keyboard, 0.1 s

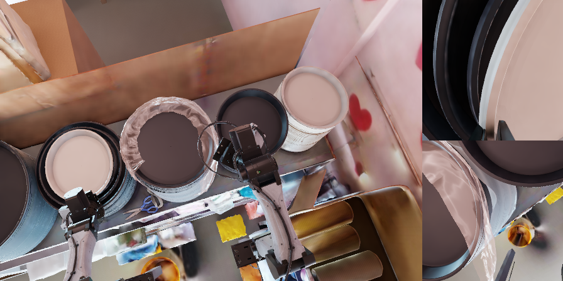R 67 1002 228, -20 92 33, 87 32 -37, 97. L -431 1233 131, -24 84 49, -36 -54 76, 9. Camera 1545, 0 96 27, 100 0 0

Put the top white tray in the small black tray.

L> x9
